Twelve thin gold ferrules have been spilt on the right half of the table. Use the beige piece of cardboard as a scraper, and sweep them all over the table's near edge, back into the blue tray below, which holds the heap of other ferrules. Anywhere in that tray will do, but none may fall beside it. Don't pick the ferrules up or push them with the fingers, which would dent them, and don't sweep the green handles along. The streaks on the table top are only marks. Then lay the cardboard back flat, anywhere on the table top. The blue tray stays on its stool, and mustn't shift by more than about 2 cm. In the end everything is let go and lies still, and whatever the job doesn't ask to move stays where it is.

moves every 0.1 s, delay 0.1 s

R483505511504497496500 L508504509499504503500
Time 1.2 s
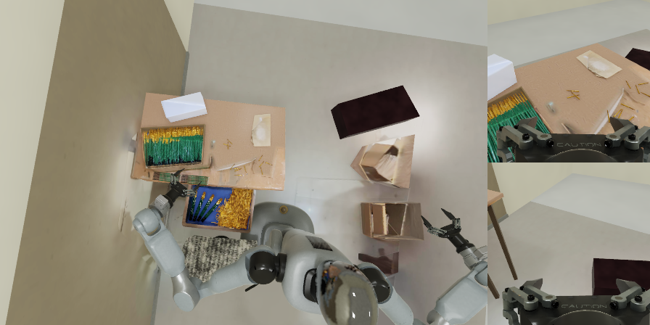C585 R715782218475560576595499532102e672750098 L436782264549559564579501438101e439758138

R466511522509494493500 L516509518497507506500
R447517531513490490490 L525513527496511509500e479470525
R440518536515489489490 L529515529495513511500e478464530
R434518539515488489487 L531516530495514512500
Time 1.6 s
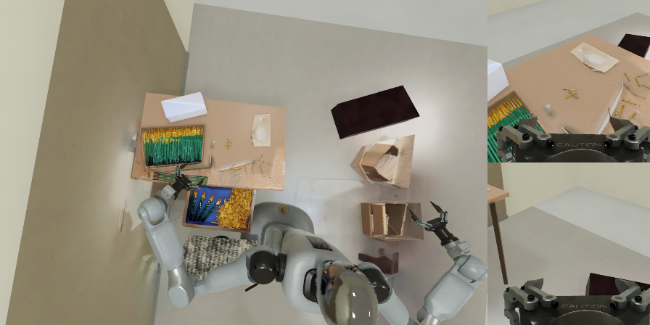C585 R702787228475552582591483539097e667756096 L443785272549566556571506430101e433751146

R434518539515488488492e491517501 L531516531495514511500
R434518538515488488490 L530516530495513511500
R433519537515488489493 L528516531495513511500
R434518538516489489489 L528516530495513511500
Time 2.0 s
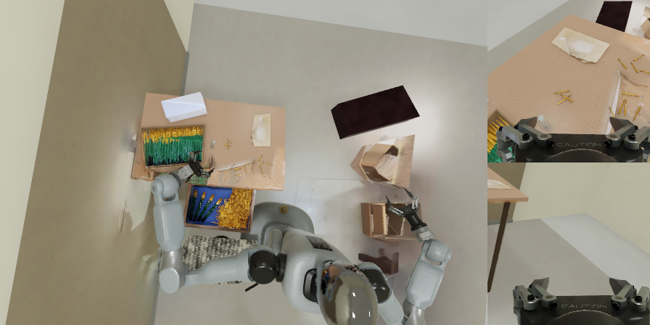C585 R678794244470539587578457546084e664764097 L455792285547578542555511417101e427740164

R435518538516489489492 L528517531495513511500
R435518537515488490489 L528517531495513511500
R435517537515488489493 L527517531495513512500
R437517538515489489490 L526517531495513512500
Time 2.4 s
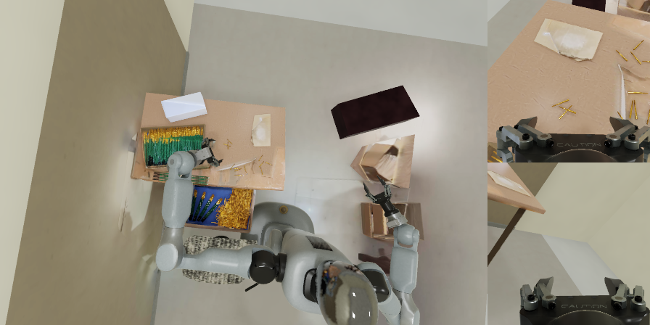C585 R653802259462525589561434544072e665774105 L467798297540587528537513408101e426731187

R438518538515489489493 L527517531495513511500
R439519539515489489489 L525519531495512510500
R440519539515489490493 L524520530495512510500
R440518539515489490489 L523522529495511511500
